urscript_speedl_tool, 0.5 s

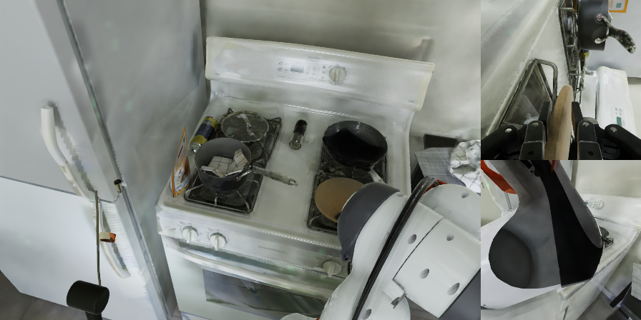R 278 909 624, -65 25 72, -15 -97 20, 26. Camera 970, 0 73 69, 100 0 0

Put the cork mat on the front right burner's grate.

speedl(in_tool([0.000, -0.008, 0.003, 0.10, -0.01, 0.06]), a=5)
rq_move(168)
